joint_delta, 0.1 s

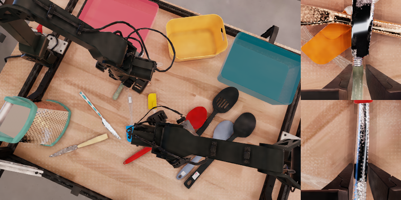R joints 14 129 95 -57 0 141, -98 -55 15, 1 -2 -100, -60 -80 1, 13. L joints 8 105 60 -46 0 -74, 38 164 20, 0 1 -100, -15 -99 -1, 13. Camera -102 6 700, 15 6 -99, 39 -92 0

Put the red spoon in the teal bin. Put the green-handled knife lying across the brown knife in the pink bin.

R500497499499500500487 L500500500501500502487
